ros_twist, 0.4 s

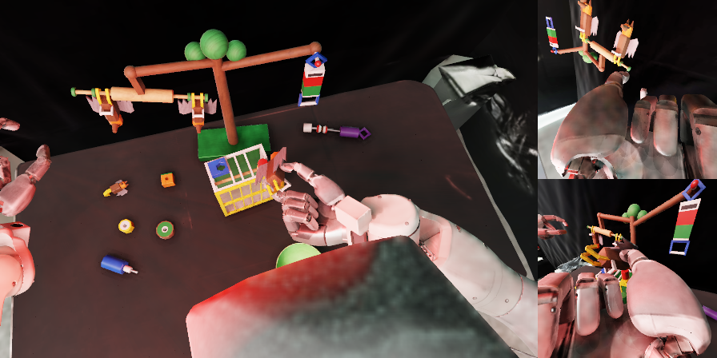R 406 -40 258, 80 48 35, 19 -76 62, 21, tips -42 -82 196, -39 -110 196, -23 -78 100, -3 -80 92, 15 -86 82. L 543 345 322, 74 -55 -38, 66 54 51, 42, tips -46 76 196, -45 127 198, -19 78 98, 0 79 93, 19 85 82. Camera 190 34 806, 35 -10 -93, -27 -96 0

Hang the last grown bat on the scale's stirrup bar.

right_twist: {linear: {x: 0.103, y: -0.136, z: -0.052}, angular: {x: 0.87, y: 1.07, z: -0.82}}
right_gripper: {position: 0.000}
right_thumb: {thumb_x: 0.000, thumb_y: 0.000, thumb_z: 0.000}
right_index: {index_x: 0.000, index_y: 0.000, index_z: 0.000}
right_middle: {middle_x: 0.000, middle_y: 0.000, middle_z: 0.000}
right_ring: {ring_x: 0.000, ring_y: 0.000, ring_z: 0.000}
right_little: {little_x: 0.000, little_y: 0.000, little_z: 0.000}
left_twist: {linear: {x: 0.000, y: 0.000, z: 0.000}, angular: {x: 0.00, y: 0.00, z: 0.00}}
left_gripper: {position: 0.044}
left_thumb: {thumb_x: 0.000, thumb_y: 0.000, thumb_z: 0.000}
left_index: {index_x: 0.000, index_y: 0.000, index_z: 0.000}
left_middle: {middle_x: 0.000, middle_y: 0.000, middle_z: 0.000}
left_ring: {ring_x: 0.000, ring_y: 0.000, ring_z: 0.000}
left_little: {little_x: 0.000, little_y: 0.000, little_z: 0.000}
